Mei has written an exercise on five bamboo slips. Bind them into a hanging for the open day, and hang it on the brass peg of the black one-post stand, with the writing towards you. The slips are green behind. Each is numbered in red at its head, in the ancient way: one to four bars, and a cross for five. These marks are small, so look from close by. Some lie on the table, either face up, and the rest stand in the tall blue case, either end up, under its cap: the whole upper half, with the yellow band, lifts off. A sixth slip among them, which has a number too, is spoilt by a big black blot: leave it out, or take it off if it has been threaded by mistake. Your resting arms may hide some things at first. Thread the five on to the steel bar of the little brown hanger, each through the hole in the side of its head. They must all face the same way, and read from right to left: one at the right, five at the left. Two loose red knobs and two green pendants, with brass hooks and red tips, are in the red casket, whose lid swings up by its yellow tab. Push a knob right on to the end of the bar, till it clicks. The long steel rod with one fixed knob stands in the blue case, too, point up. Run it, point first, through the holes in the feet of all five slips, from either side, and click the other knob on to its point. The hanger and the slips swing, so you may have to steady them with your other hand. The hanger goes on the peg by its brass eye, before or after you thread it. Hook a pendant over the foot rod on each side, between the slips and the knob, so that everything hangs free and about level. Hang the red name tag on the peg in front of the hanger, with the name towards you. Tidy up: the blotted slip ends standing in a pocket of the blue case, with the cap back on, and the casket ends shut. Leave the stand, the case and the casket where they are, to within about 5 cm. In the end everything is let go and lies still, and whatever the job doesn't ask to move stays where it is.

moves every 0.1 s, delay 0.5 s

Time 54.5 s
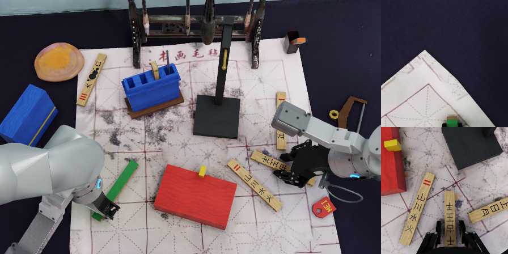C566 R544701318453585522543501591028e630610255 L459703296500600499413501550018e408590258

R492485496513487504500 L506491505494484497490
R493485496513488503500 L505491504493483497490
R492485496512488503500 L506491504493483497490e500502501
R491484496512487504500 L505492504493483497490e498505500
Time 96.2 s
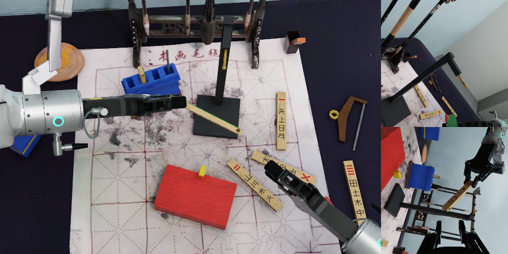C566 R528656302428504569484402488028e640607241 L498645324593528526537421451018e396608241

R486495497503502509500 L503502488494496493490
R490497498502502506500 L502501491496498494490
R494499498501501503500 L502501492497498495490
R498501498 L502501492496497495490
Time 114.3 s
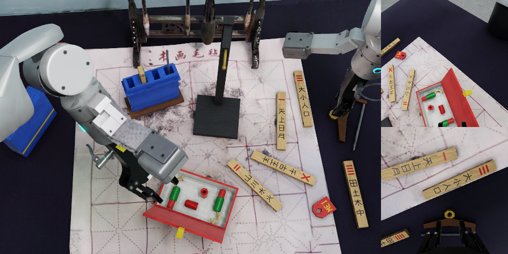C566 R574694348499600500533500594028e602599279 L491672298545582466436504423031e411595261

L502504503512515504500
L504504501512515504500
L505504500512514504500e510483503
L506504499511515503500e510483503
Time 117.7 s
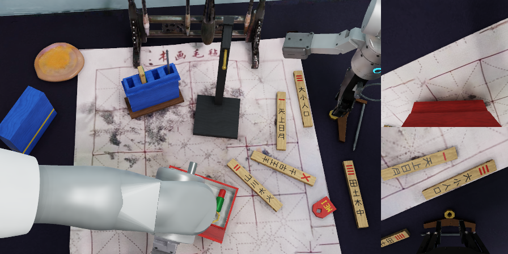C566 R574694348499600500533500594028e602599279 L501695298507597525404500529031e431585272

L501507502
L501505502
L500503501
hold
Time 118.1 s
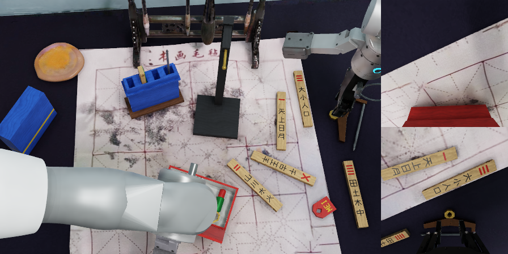C566 R574694348499600500533500594028e602599279 L501699299507597525404499529031e431588272

L501500500500500499469
L501500500500500499469
L499500500500500500477
L499500500500500500477
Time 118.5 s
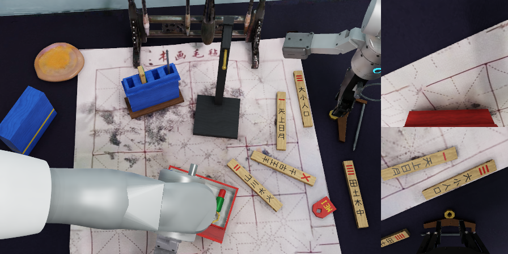C566 R574694348499600500533500594028e602599279 L501701299507597525404500528031e431590273

L499499501500500500477
L499499501
L499500500
L500500500
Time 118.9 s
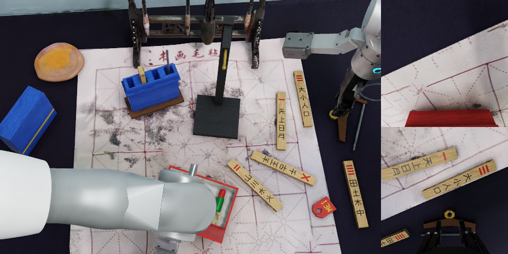C566 R574694348499600500533500594028e602599279 L502701299508597525404500529024e431590272

L500499501
L499482501
L499465500
L492456503501495498490
L484457502500491496490
L475465502499486495490
L471471503499482494490
L474480504499481494490
L480485506498481494490
L485490507498481494490
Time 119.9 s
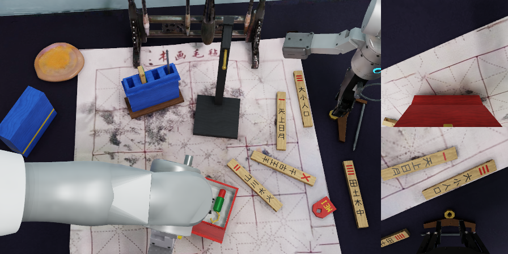C566 R574694348499600500533500594028e602599279 L499689298508597524403502524024e426584269

L488493509499482494490e484508489
L490496508498482494490e488510492
L492498507497481494490
L493499510498481495490
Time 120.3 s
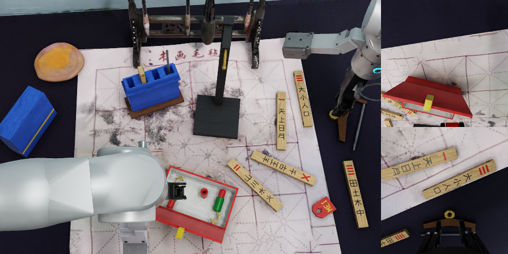C566 R574694348499600500533500594028e602599279 L489679299509597523401510499024e413580261

L494500510498481494490
L495501510498482494490
L496502511498482494490
L496502511497481494490
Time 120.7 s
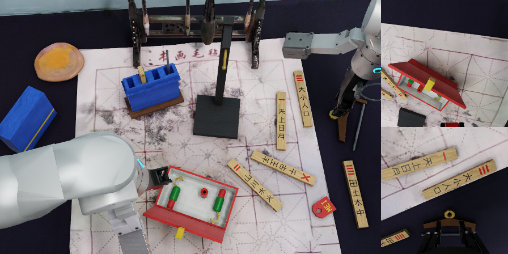C566 R574694348499600500533500594028e602599279 L484677302511597523406518472024e408582256

L496502510497481494490
L497502511498481494490
L497503511498482494490
L496503511498482494490
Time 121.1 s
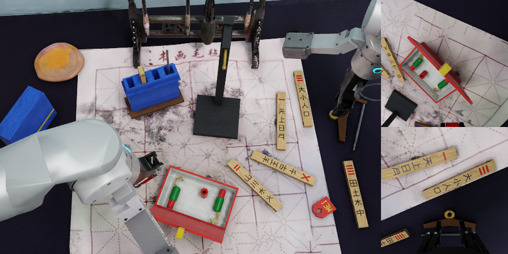C566 R574694348499600500533500594028e602599279 L482677305513596524419524447024e406585255

L496502511498481494490
L496502510498481494490
L496502510498482494490
L496503510498482494490
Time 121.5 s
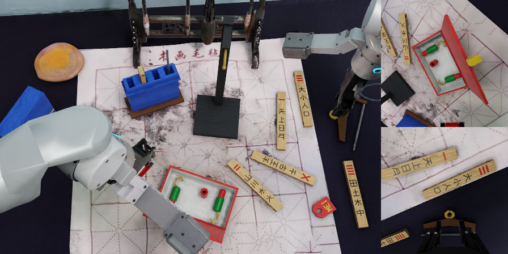C566 R574694348499600500533500594028e602599279 L480679309515596524438528426024e405589255

L496503511498481494490
L496503511497481494490
L496502511497481494490
L496502511498481495490
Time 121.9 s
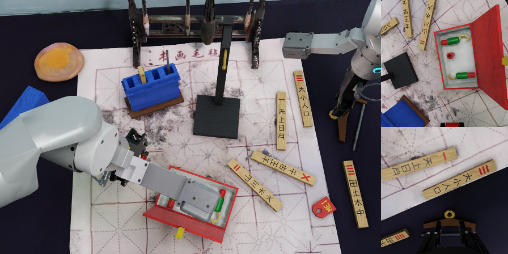C566 R574694348499600500533500594028e602599279 L479680313516595525463530412024e404592254

L497503510498482495490
L498503510498482494490e500520497
L498503510498482494490e501521497
L498504509497482493490
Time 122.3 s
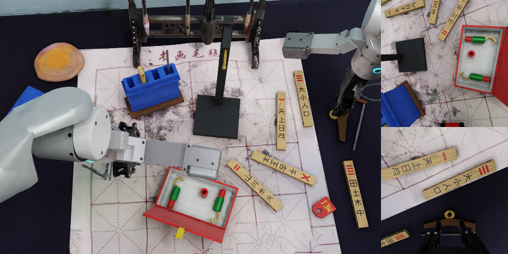C566 R574694348499600500533500594028e602599279 L478681318517595527491528404024e404597254

L498504509497482494490
L500504510498481494490
L502505509498481493490
L504507507497482493490e506512502
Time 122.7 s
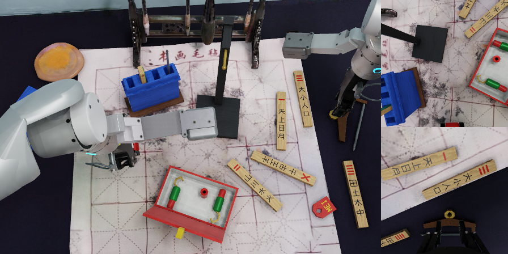C566 R574694348499600500533500594028e602599279 L476682322517594529520525405024e404604253

L505508507497482494490e506501506
L505507511498482496490
L509508509498482495490
L516514505498483494490
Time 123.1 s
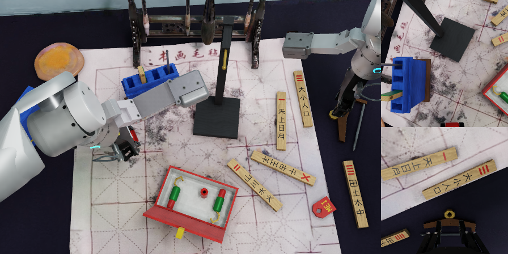C566 R574694348499600500533500594028e602599279 L475683326517594531547520414024e406613253

L520516503498485494490
L518513501498489495490e511505506
L514510501499492497490e507494509
L508506504500494500490
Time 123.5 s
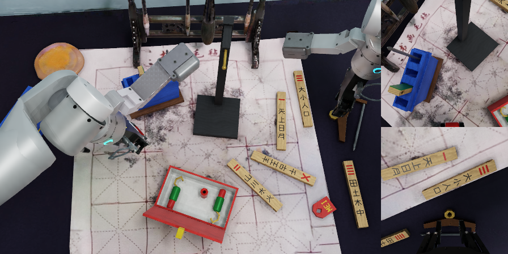C566 R574694348499600500533500594028e602599279 L477687330516593532570512430024e409618254

L510506502499495499490
L509505501500495498490
L508505500500496498490e502491506
L507504500499497498490e502488508
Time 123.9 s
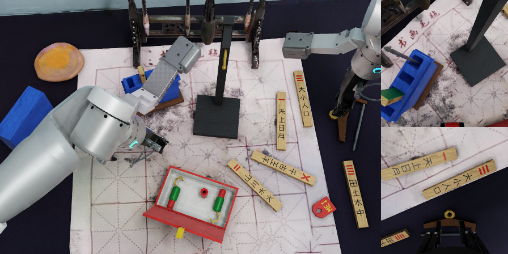C566 R574694348499600500533500594028e602599279 L484692330517593533583504444024e415625255

L504502503500497500490
L505502503500496500490
L506503501
L503502501
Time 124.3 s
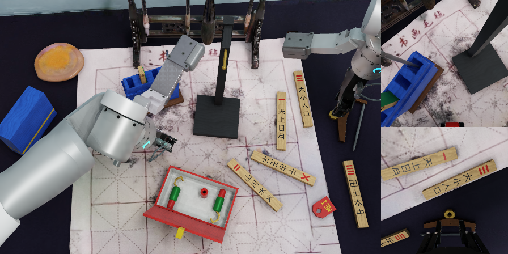C566 R574694348499600500533500594028e602599279 L488695331516593533587502451024e417625258

Le499495502
Le498494502
L499498502
L499498501
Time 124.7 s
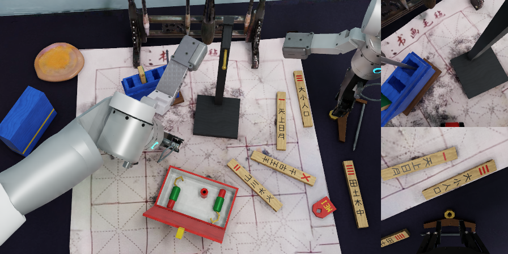C566 R574694348499600500533500594028e602599279 L490696331515593533589501455024e419623260

hold
hold
hold
hold
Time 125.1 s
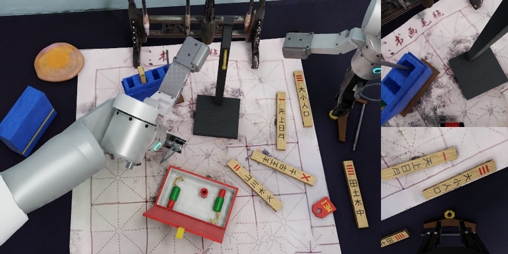C566 R574694348499600500533500594028e602599279 L490697331515593533589501455024e419623260

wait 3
L500505501500499499490
L500509501
L499511500500499499490
L500510499
L500509499
L500509499
L501509499
L502507499e500497502
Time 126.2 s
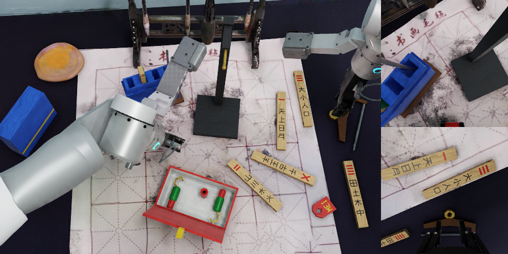C566 R574694348499600500533500594028e602599279 L490698332516593534590501456024e419623260

L501504499e499496502
hold
L501500500501500500514
L501500500501500499508
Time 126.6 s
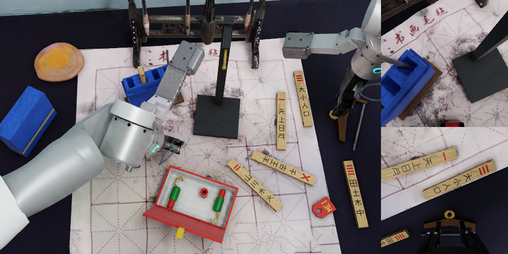C566 R574694348499600500533500594028e602599279 L490701332516592534590500457024e419624260

L500500499500501500506
hold
hold
hold
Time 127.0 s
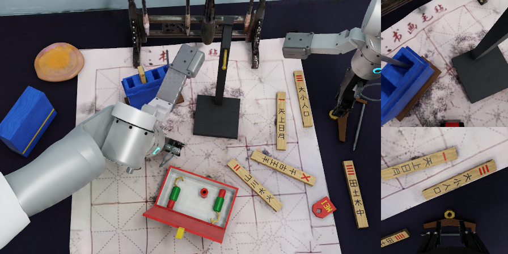C566 R574694348499600500533500594028e602599279 L490703332516592534590500457024e419623260

hold
hold
hold
hold
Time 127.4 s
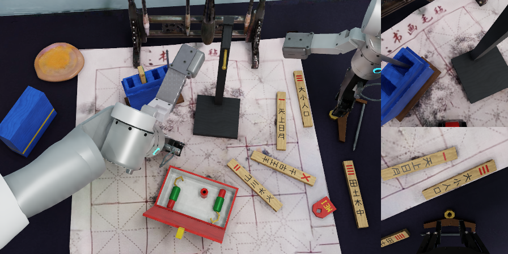C566 R574694348499600500533500594028e602599279 L490703332517592535590500456032e419623260

R500508500
R500514500
R499516498
R498513499
R498510499500501500500
R498509499
R498509499
R499509499
R499509499
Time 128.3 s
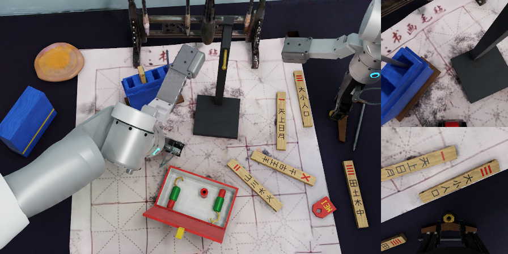C566 R574699348500600500533500594028e601601280 L490703332517592535590500456032e419623260

R498507499
R498504499
R498502499
R499501499500500500471
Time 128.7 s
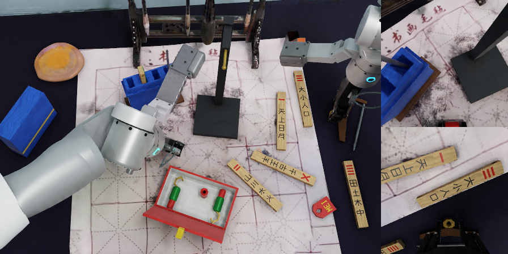C566 R574702348500600500534500594028e600603280 L490703332517592535590500456032e419623260

R499501499499500500471
R499501499499500500481
R499501500500500500481
R499501499500499500480
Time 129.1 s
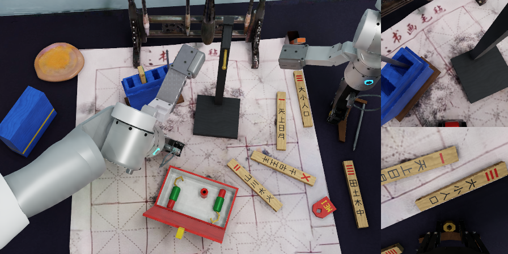C566 R574704348500600500534500594028e599604280 L490703332517592535590500456032e419623260

hold
hold
hold
hold
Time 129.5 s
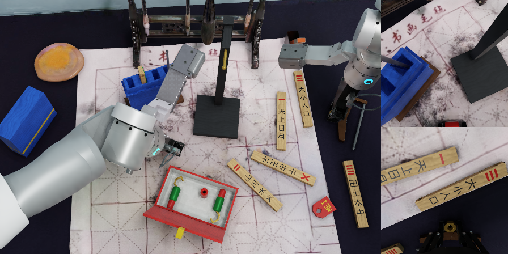C566 R574704348500600500534500594020e598604280 L490703332517592535590500456032e419623260

R499485499 L498482494500500500495
R498468498 L495464487501501500495
R491466497503493501490 L497457490506506499500
R484475493504487501490 L500462491509510500500
R485484490503489501490 L501472492507509500500
R483483490504487502490 L503472492508510500504
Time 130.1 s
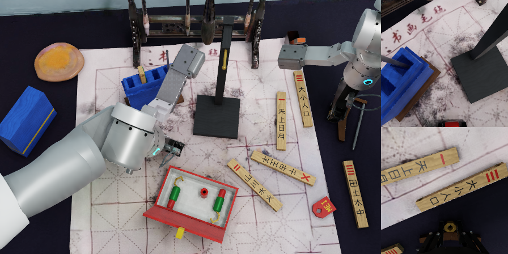C566 R573703348500600499534501594020e599603280 L490702331517593534590500456031e418623260

R479482487504484502490 L502469492511513501500
R475480485504482502490 L502472492512514500496
R475480485504482502490 L501478493511514500500e482482488
R475479485505482502490 L501483494511514501500e484482488
